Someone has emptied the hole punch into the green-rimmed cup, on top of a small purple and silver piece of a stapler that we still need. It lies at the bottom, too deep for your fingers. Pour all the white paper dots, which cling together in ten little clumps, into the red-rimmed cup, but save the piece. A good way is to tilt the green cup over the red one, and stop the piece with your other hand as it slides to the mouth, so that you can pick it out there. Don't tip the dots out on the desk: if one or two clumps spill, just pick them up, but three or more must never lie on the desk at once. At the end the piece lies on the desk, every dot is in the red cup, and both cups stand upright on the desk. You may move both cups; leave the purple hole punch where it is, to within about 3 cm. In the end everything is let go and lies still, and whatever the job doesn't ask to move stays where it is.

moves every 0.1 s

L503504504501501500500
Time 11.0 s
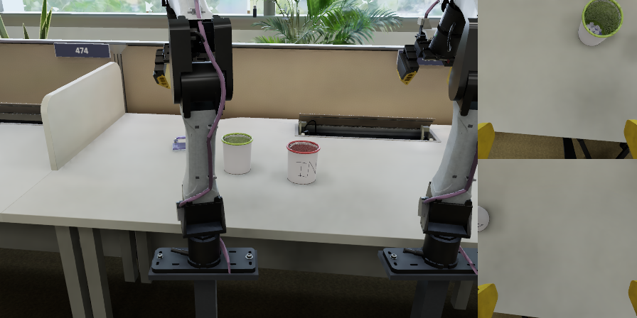C523 R607558496498588547600501501094 L471560495502589545600498499095

L507507508
L513515517504502500500
L520519526507502500500
L517515526508501500500
L516512530511501500500
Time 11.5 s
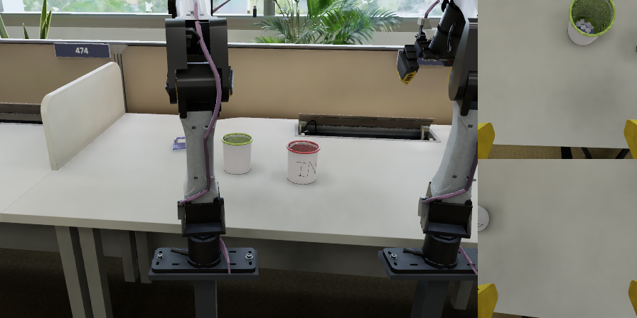C523 R607558496498588547600501501094 L478568500505590544600497494095

L516511534513500500500
L521516537513501500500
L515508529511501500500
L515507532511500500500
L516511535511500500500
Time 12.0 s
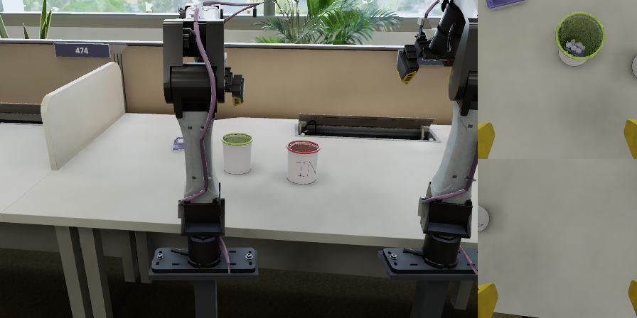C523 R607558496498588547600501501094 L485574509506585552600499490095

L520519536510501500500
L516516530508501500500
L513510528509500500500
L511505527510500499500
L512507525509500499500
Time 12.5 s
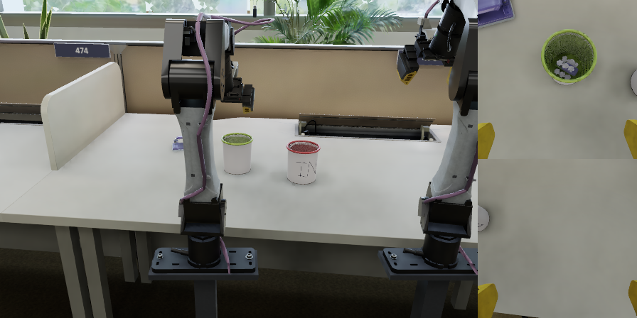C523 R607558496498588547600501501094 L491581517508582557599499487095

L511508522507500499500
L509507519506500500500
L508504516505500500500
L506504514505500500500
L506504513504500499500
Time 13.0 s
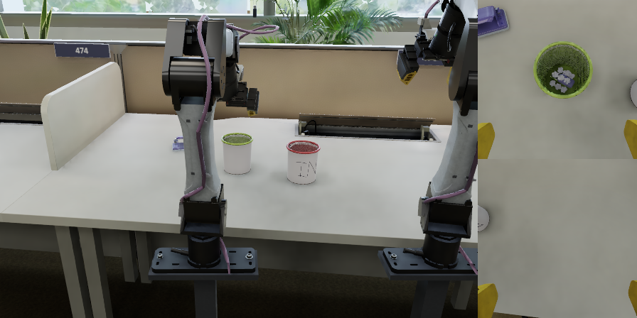C523 R607558496498588547600501501094 L494584521509580560599500486095

L506506513504500499500
L507506513504500499500
L506505510503500500500
L504502508
L503500507
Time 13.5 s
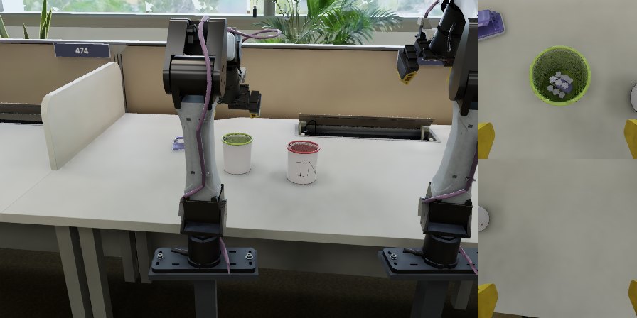C523 R607558496498588547600501501094 L495586523509579561599500485095

L502500506
L502500506
L502500506
L502500505
L501501503
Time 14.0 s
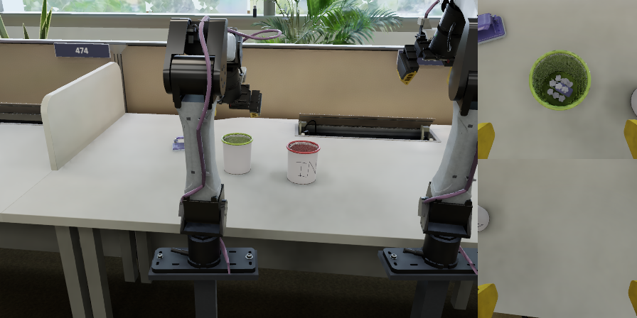C523 R607558496498588547600501501094 L496586524509578562599500485095

hold
hold
hold
hold
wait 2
L499503499501501499500
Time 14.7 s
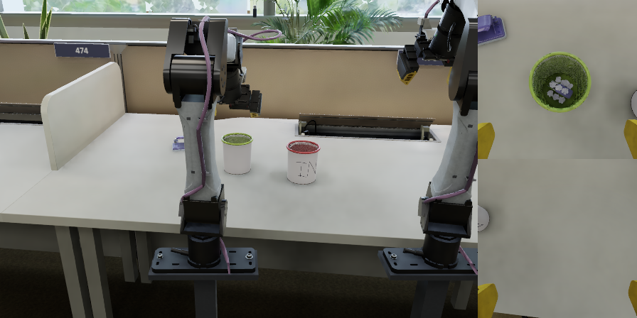C523 R607558496498588547600501501094 L496586525509577563599500486095

L499505499503503499500
L497510500507506497500
L496510501511509496500
L493509503517513494500
L493506507521516492500
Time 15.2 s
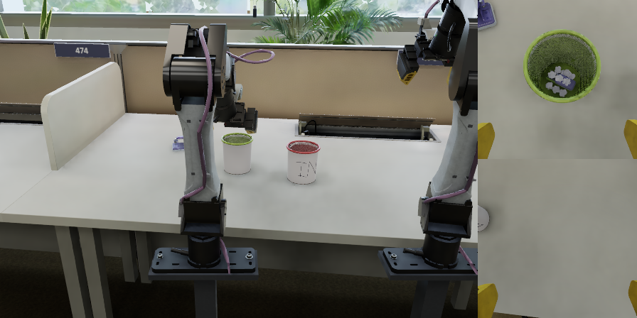C523 R607558496498588547600501501094 L493598522515576564598497480095

L496505509525519492500
L499503511527520492500
L501501512528522492500
L501499514529522492500
L503492514524518494500
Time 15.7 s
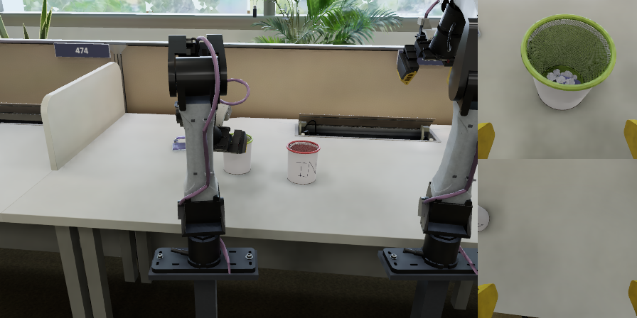C523 R607558496498588547600501501094 L489609522533559573593492464095

L504493510522517495500
L504490509522517496500
L501495507521515496500
L501496504516512497500
L502493503515511498500
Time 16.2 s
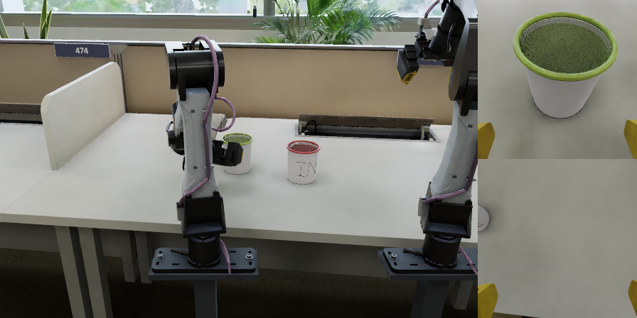C523 R607558496498588547600501501094 L488614523546545576587493452095

L502490504514511498500
L500493503513510498500
L500498501511509498500
L501498500510508499500
L500497500510508499500
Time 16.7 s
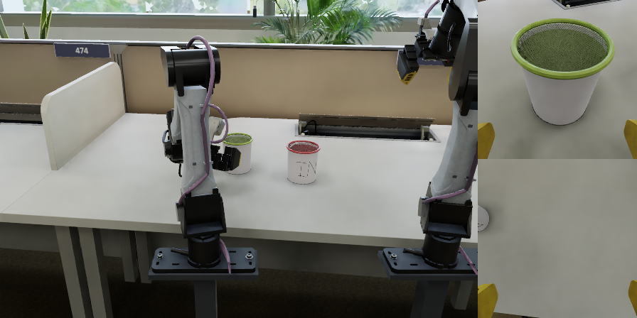C523 R607558496498588547600501501094 L488615524552537577583496445095

L499497500510508499500
L499495500508507499500
L501495499506505499500
L502492499505505500500
L501493499504504500500
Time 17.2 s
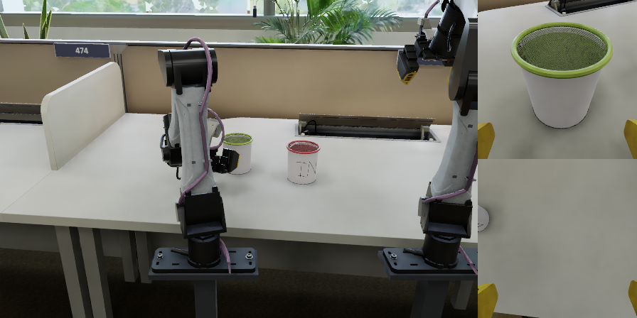C523 R607558496498588547600501501094 L487615525555532577581498442095

L501495498503503500500
L501496499503503500500
L500496499503502500500
L500497499
hold
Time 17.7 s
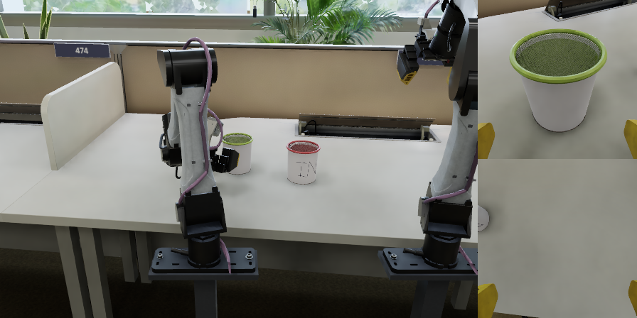C523 R607558496498588547600501501094 L488614525557530576580500440095

hold
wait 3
L501502503
L503503505
L508507512500500499500
L512509518501500499500
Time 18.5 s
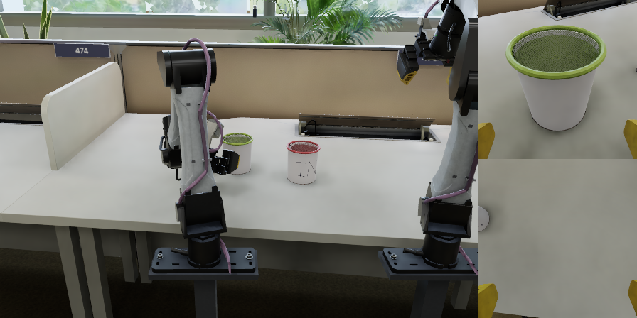C523 R607558496498588547600501501094 L489616525558530576579499439095

L515508525502499498500
L514504529504498499500
L511499529506497499500
L509498527506496499500
L508498525506496498500
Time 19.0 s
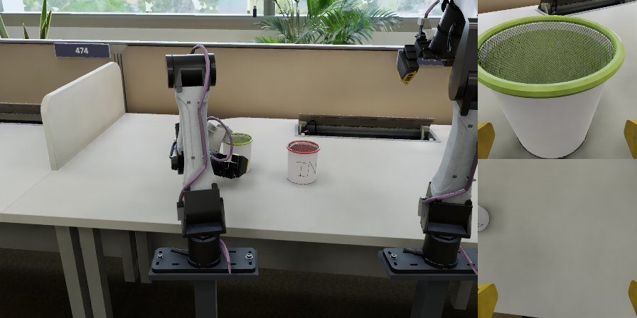C523 R607558496498588547600501501094 L495621531560528575578498438095

L508498523505497498500
L505496519504497498500
L504495517504497499500
L504496516504497499500
L505498516503497499500
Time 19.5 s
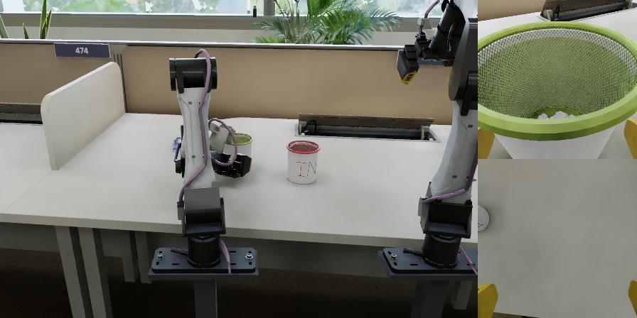C523 R607558496498588547600501501094 L497622536560524576579499439095

L504499513502498499500
L504499512502498499500
L504499513502498499500
L505500512
L504500511
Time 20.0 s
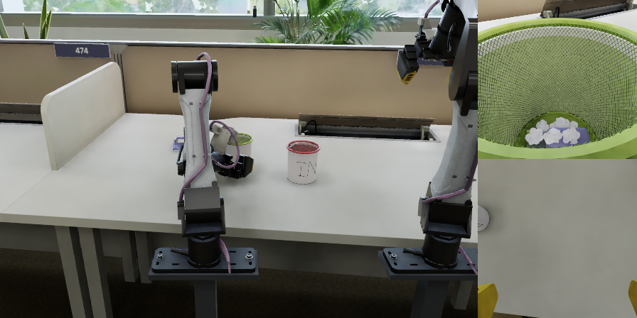C523 R607558496498588547600501501094 L498623538560523577579499438095

L503499510
L502498510
L502498509
L502498508
L502499507
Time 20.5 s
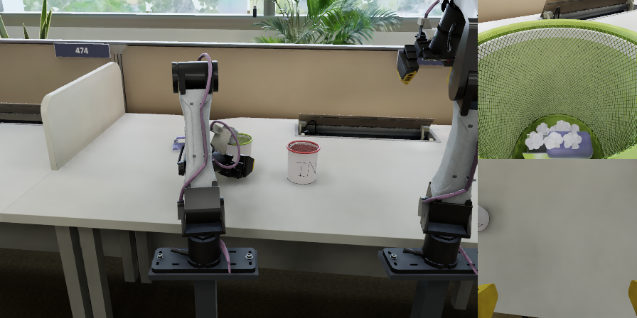C523 R607558496498588547600501501094 L499623539560522577579499439095

L502499507
L501499506
L500499504
L499499502
hold
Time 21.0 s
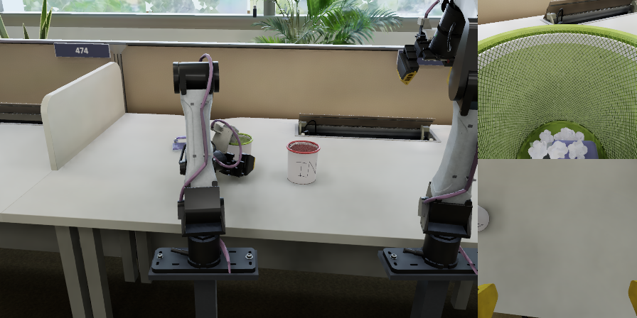C523 R607558496498588547600501501094 L499623540559522578580499440095

hold
hold
R495503501501501502495 L500500500500500500495
R490505502501502504495 L501500500500500500495
R477511504503504510490 L500500500500500500490
R466513507506506514490 L500500499500500500490
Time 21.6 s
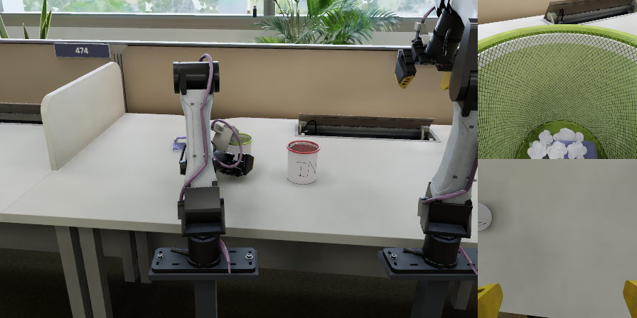C523 R604562496496589545600505500085 L499623540559522578580499440086

R471508507507505513490 L500500500500500500490
R469505510508507515490 L500497500500500500490
R466506514509508517490 L500493499500500500495
R463509513509508518490 L500491499500500500495
R460509513509508520490 L500482500500500501495
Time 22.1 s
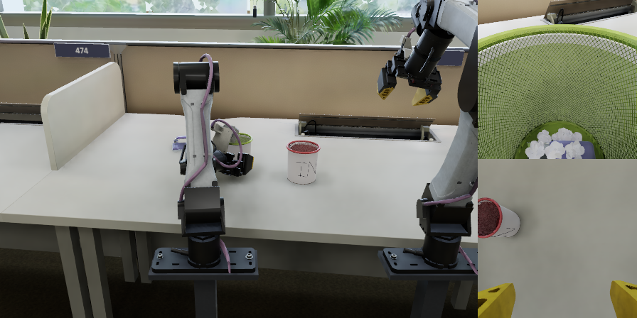C523 R591569497485586549598521494066 L499623540559522578580499440084

R460507515510510520490 L501473500501501501505
R462505516510509519490 L501468500
R461505516510510520490 L503461500505503504500
R461505518511511521490 L505460500507505507500
R462503517511510520490 L506462500507506508500
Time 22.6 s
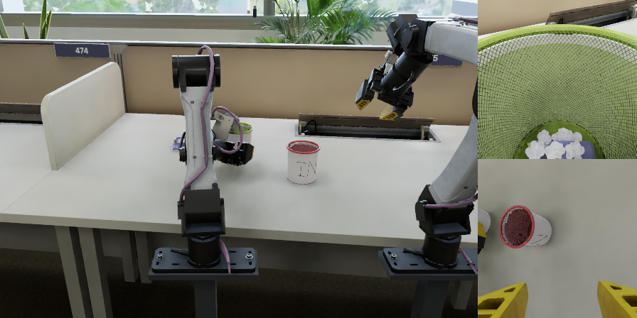C523 R576578499473579555591540487048 L499613541559522578580502439084

R462503518511510521490 L510461501510508510500
R462501520512511522490 L513462500512510512500
R465501518511511520490 L514465498512510512500
R464500519512511521490 L515465498514511513500
R463498520513512522490 L516465498516512513500
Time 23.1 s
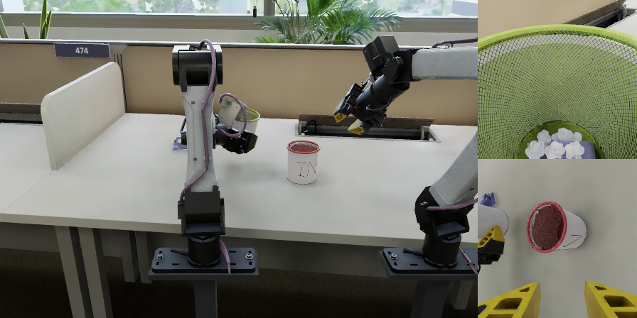C523 R561586502462570561579559482030 L503604542562521575573520434084

R466497519512511520490 L515467499515511512500
R468494521512512523490 L518466499517512513500
R469493524513514525490 L521463499520514515500
R475493525513514528490 L524462499523515516500
R480489524513514529491 L526463499524516516500
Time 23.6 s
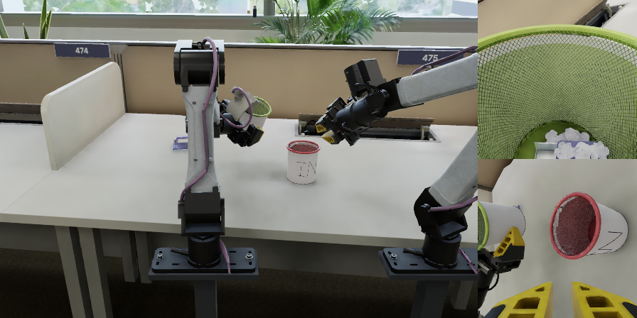C523 R550593505456556570561576478011 L509596543569519570559543431084

R487480525514514530493 L527467498525516515500
R488474525515514531495 L527469498525515515500
R489474523515513531495 L527473498526515514500
R491476521514513531500 L527477499526515513500
R493476519514512530500 L528482500527515512500
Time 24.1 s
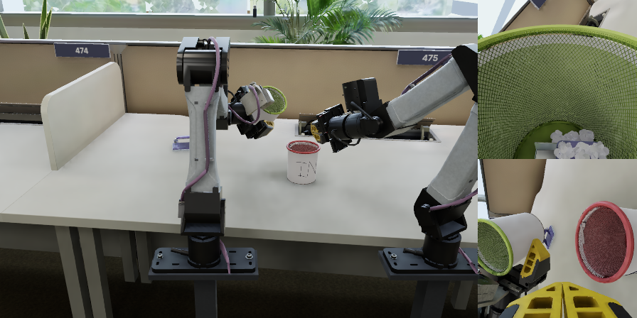C523 R546593512455535582532592478000 L519589544577513562538569438084

R494475517514511529500 L529487501527515512500
R495474514513509524500 L529489501528515511500
R497474510511507519505 L530488500529515510500
R499475506510505514500 L528488501529514509500
R500481504507503509500 L526489500527513507500
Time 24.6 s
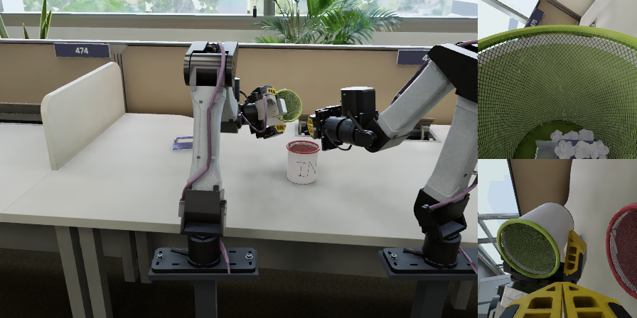C523 R544589517457518588510598485000 L531590545585507551519587455084

R500488502505502506500 L521489500524511506500
R500492500503501504500 L517490499521510504500
R500494500503501503500 L514490499518508504500
R500495500503501502500 L512491499515507503500
R500496500503501502500 L511492499513506502500
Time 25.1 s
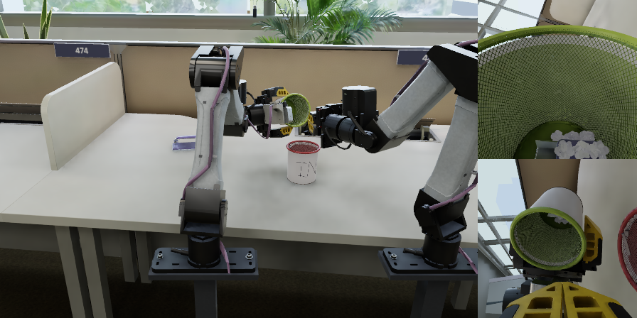C523 R545587517457514589506599488000 L537590546590503544511595471084

R500498500 L510492499512506502500
R500499500 L510494499511506502500
L510494499511506502500
L507494499509504501500
L505494498507503501500
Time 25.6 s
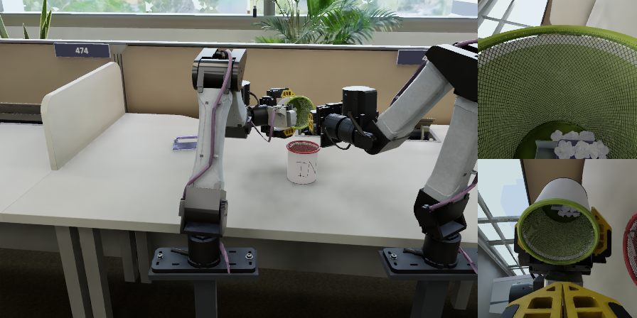C523 R545586517458512590505599489000 L540590546591501540508597479084

L502493498505502500500
L502493498504502500500
L502493498503502500500
L501494498503502500500
L501495499
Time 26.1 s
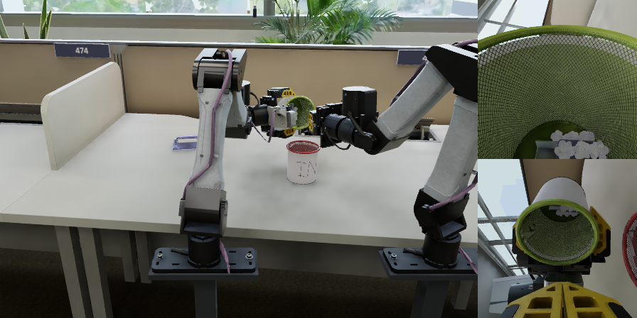C523 R545586517458512590505599489000 L540590546592500539508598481084

L501495500
L501496500
hold
hold
hold
R498502503
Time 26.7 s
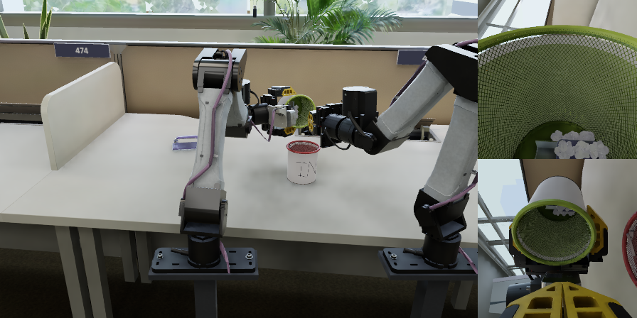C523 R544587517458512590505599489000 L540589546592499538508598483084

R496504506
R492506514
R488503521501501501500
R487497528503501502500 L500499500501500500500
R487490531505502503500 L500498499502501501500
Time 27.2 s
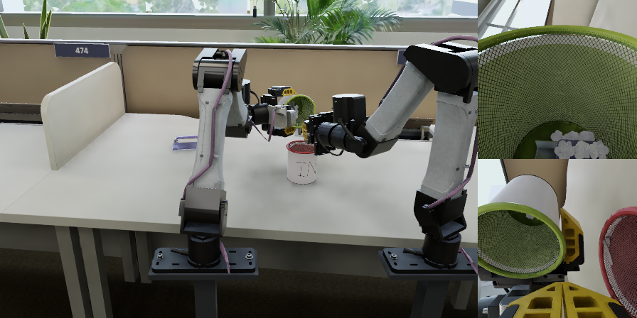C523 R541595522458519589509598483000 L540589546592499538508598483084

R491485529506502504500 L500496497506502501500
R495484525506501504500 L501494496509503502500
R499484519505501503500 L501492494512503502500
R501484516505501503500 L502491494513504502500
R500485511504500503500 L502491493514504502500
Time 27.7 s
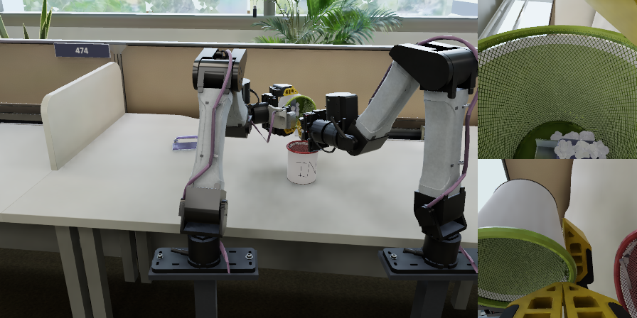C523 R539595528459517590507599485000 L541587544594497535505600494084

R499486508504500502500 L502491492514504502500
R499487507504500502500 L502491492515504502500
R499487507503500502500 L502492491514505502500
R499488507503500502500 L502492491514505502500
R500488507503500502500 L502493491513505502500
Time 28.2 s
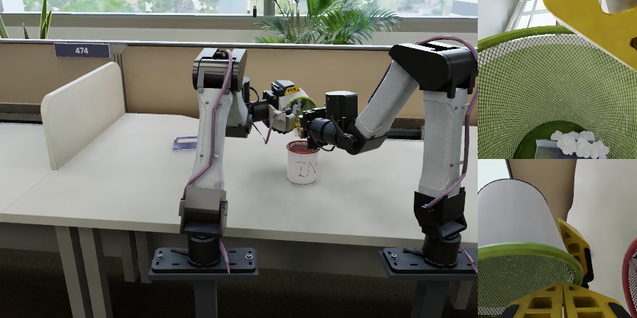C523 R539593529459515590506599487000 L541584542595494530503599511084

R500491506 L501494492513504502500
R501495503 L501495493512503502500
R500498502 L501495493512503502500
R500500501 L501496493512503502500
L501496493512503502500
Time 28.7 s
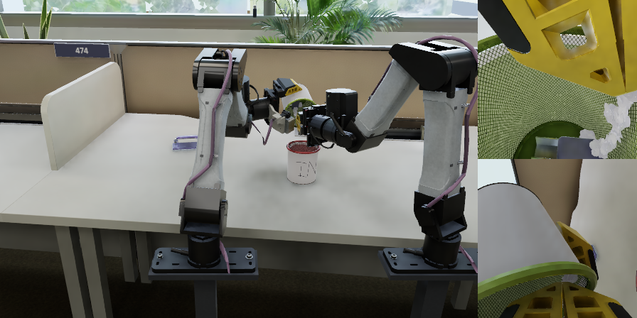C523 R539591530458513590505599488000 L542582540596492526501596526084

L501496492512504502500
L501497492511504502500
L501497492510504502500
L501498494508503502500
L501499495506503502500
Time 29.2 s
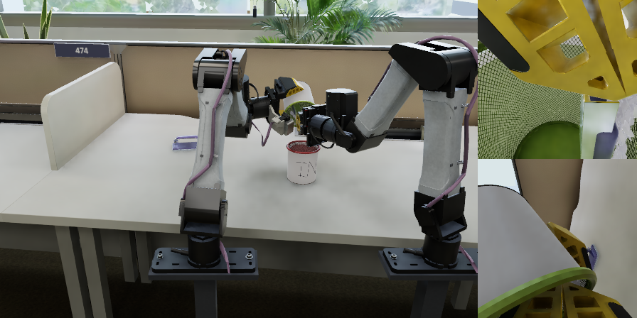C523 R539591530458513590505599489000 L542580538597490523500592539084

L500500496503502501500
L500500496
L500501496
L500501497
L500501497
L500501497
L500501497
L500501497
L500502497
L500502497
L500502497
L500501497
L500501497
R501500499 L500501497
R501500498 L500501497
R501502496 L500501497
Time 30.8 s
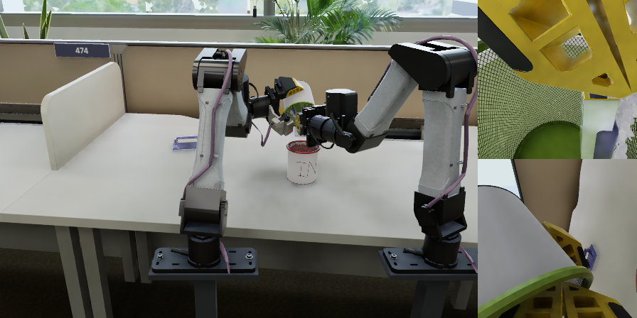C523 R538592530458513590505599488000 L542580538597490522500591542084

R502503493 L501501498
R503504490 L501501498
R503505488 L501501499
R504505487
R505505488 L500499503
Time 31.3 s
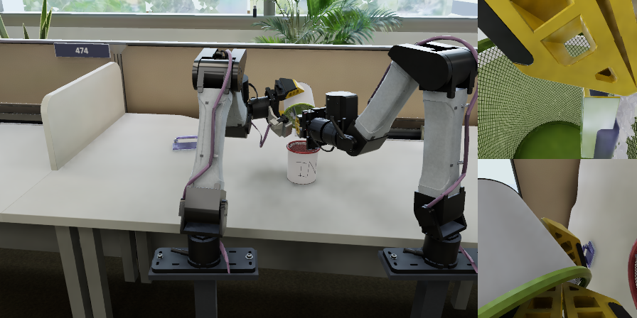C523 R538593528457513589505599488000 L542581536598491517501591541084

R505504489 L500498505500497499500
R504504488 L499498507500496499500
R503505487 L499497507500496499500
R502505488 L499497506500496499500
R501504489 L499498506500496499500
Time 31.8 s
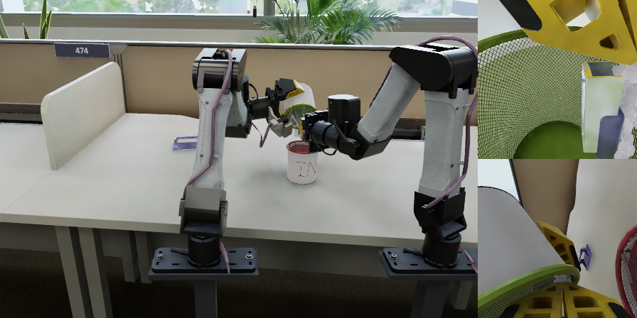C523 R540594526460513591506599488000 L542581536598491517501591541084

R499502490 L499498505500497499500
R497501491 L499498504
R496499491 L500498503
R495498491501497501500 L500499502
R495497492501497501500 L500499502
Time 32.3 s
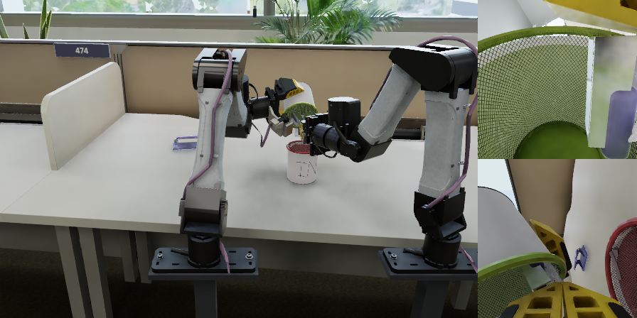C523 R541596525461515591506599487000 L542581537598491520500591540084

R497495495
R497495498
R498497499
R498499499
hold
